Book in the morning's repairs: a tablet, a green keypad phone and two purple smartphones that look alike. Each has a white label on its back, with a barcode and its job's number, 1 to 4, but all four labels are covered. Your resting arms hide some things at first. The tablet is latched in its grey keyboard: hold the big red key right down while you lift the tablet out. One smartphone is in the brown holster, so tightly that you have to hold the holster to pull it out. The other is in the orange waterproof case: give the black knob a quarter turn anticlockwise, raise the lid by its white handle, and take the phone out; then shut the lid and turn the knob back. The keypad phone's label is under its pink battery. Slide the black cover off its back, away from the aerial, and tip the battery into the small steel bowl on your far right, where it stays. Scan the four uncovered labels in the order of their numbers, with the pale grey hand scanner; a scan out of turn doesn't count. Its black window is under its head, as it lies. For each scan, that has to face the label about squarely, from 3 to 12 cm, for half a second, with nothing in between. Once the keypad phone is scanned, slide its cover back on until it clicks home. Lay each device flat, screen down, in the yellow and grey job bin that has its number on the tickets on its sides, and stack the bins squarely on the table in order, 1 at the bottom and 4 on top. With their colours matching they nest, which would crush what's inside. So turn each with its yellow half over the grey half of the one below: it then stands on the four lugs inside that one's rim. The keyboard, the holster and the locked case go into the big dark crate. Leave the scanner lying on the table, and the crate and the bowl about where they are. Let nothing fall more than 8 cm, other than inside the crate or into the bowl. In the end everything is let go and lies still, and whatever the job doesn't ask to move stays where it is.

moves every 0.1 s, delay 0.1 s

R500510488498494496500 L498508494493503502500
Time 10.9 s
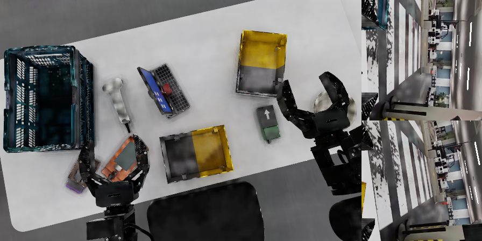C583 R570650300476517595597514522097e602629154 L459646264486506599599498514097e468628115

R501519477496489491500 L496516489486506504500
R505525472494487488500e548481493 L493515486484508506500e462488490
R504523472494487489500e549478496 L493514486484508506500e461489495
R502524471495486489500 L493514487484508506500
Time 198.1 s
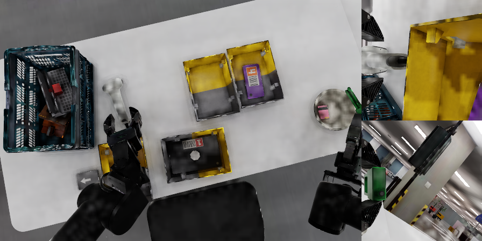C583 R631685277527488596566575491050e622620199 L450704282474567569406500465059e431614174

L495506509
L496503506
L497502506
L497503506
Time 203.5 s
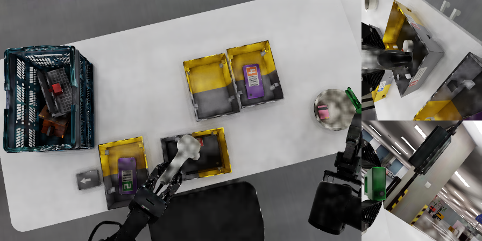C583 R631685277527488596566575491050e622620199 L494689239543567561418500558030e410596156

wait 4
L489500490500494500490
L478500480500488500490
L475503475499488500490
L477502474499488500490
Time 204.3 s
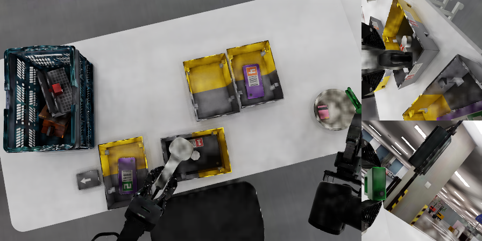C583 R631685277527488596566575491050e622620199 L489688235536567565413500549030e408595151

L474501475500487500490
L476502475499488500490
L475502474499488500490
L474500474499487500490
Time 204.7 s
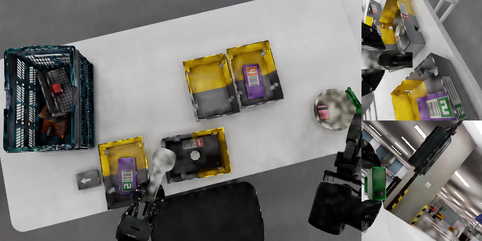C583 R631685277527488596566575491050e622620199 L479688226524566571405500533030e406591143

L475502475499488500490
L475502475499488500490
L474502475499487501490
L476503476499489501490
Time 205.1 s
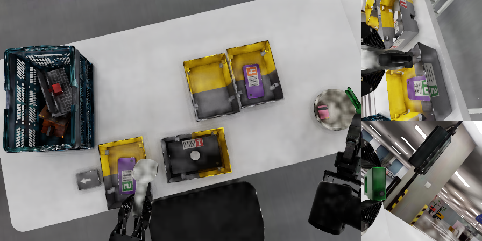C583 R631685277527488596566575491050e622620199 L468688216511566574401500515030e405588137

L487501485499494500490
L487502487499494500490
L486500489500493500490
L486502487499494501490
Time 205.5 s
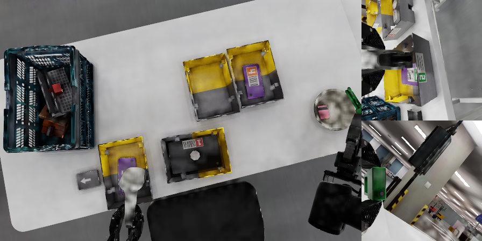C583 R631685277527488596566575491050e622620199 L463688211503567575400501504030e405586134

L488502490499495501490
L490501492500496501490
L491501493500497501490
L492501493500497501490
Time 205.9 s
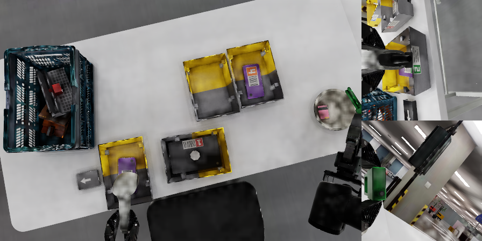C583 R631685277527488596566575491050e622620199 L459688207498567574400500497030e405586133

L492501494500497501490
L492501493499497500490
L493501495
L495501497
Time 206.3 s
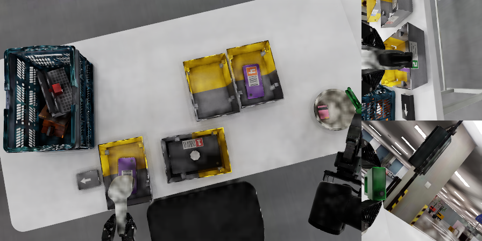C583 R631685277527488596566575491050e622620199 L457688205496567574400501494030e405585132

L498500499
L498501499
L498501499
L498501499
L498500499
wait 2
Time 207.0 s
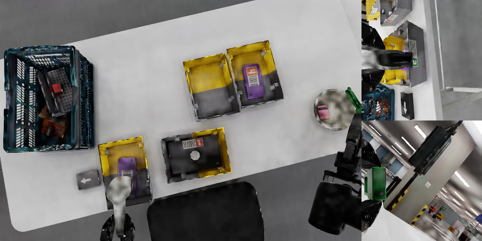C583 R631685277527488596566575491050e622619199 L456688204495567574400500493030e405585132

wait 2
R492500497496500505490 L513497507503505499490
R483500494493500510490 L527495515506510497490
R483499495493499509490 L526495515505510497490
R482499494493499510490 L524495516505510497490
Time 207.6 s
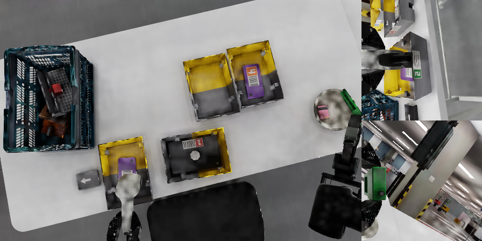C583 R627685275528496596559579486050e626617200 L463687207503564577400503502030e405587133

R481498494492500512490 L528493519506512496490
R483497497493500510490 L523494517506509497490
R483496497493499509490 L522494517506509497490
R481497495492499511490 L529493519506512496490
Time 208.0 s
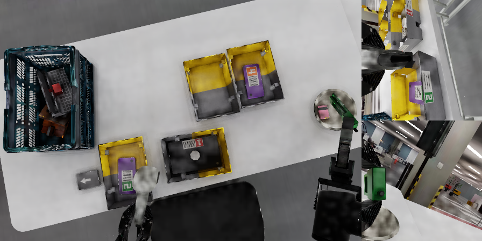C583 R620685273527511596547585477050e631612201 L473686212518558579402507517030e406589135

R484497496494499509490 L523493518506510497490
R484497497494500509490 L522493518506509498490
R482498495492500511490 L527494518506511497490
R482496496494499510490 L526492518506510496490
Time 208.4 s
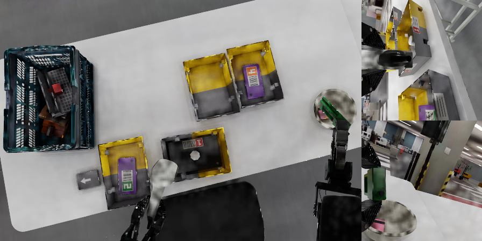C583 R613685270524525594535588467050e635607203 L484684218533551579406510532030e407593138

R482496496493499510490 L525493519506510497490
R479498494491500511490 L529492520507511497490
R482496496494500509490 L524492518506509497490e507513507
R483496496494500509490e504486511 L523493517505509497490e507513507
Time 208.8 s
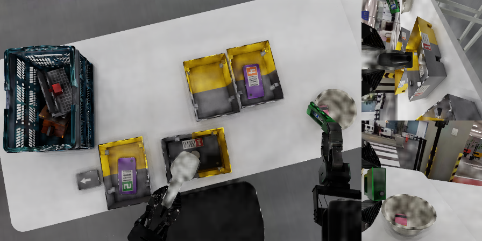C583 R605685268519539590522588457050e638602205 L495681225547543577413511547030e410598142

R482497496493500511490e506483512 L528494518506511496490
R482494500495499510490 L526493517506510497490
R483496496493499510490 L524493519506510497490
R480497494491500511490 L529492519507512496490
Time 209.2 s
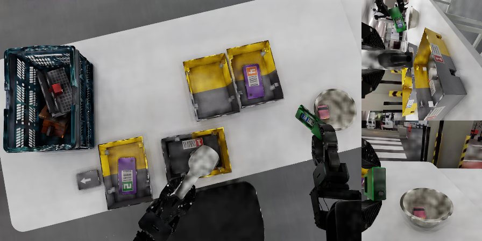C583 R598685265513551585510585448050e640597208 L506679230560536572421511560030e413603146

R484496496494500509490 L523492518506509497490
R482495497495500510490 L522493518506509497490
R480496495492500511490 L527493519507511496490
R483496496494500509490 L523492517506509497490
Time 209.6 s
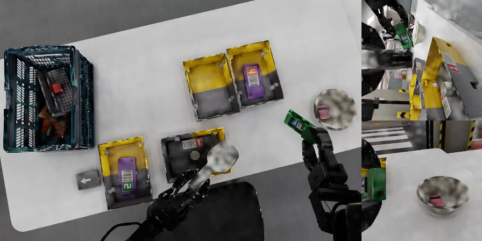C583 R590684262505561579498579439050e643593209 L516677236572527564432510573030e417608153

R484495498494500509490 L522493517505509498490
R481497495492500511490 L527493518506511497490
R484495498494500509490 L524491518506509496490
R483496497493500511490 L510495512504504498490
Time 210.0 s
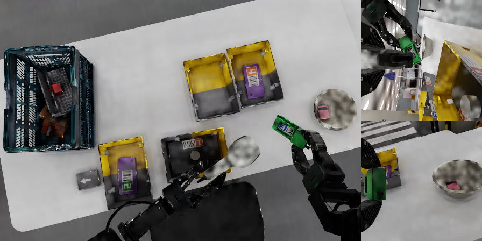C583 R583684260495570571487571430050e645588209 L527675241582519554444507583030e423613160

R478496495491500514490 L500499506
R478494496492500513490 L500498502
R481495497493500511490 L501497502
R485496497494500509490 L501497502
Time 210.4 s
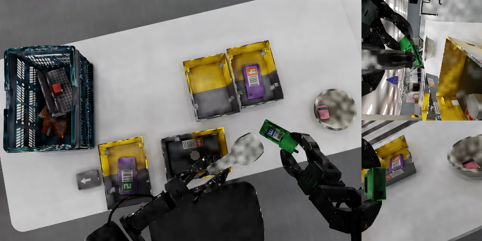C583 R574683257482577562476558422050e647583208 L528675243583518553446506584030e425614162

R493497500497500505490 L501497502
R494497500497500504490 L501498502
R493498500497501505490
R493497501498501505490
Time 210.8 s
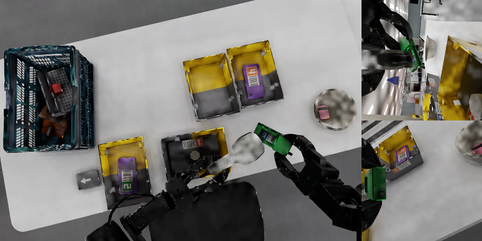C583 R570683255475579557472550418050e649581207 L528674243583517553446506584030e425614162

R495499500497500504490
R495499499497500503490
R495498501498501503490
R494498501498501504490
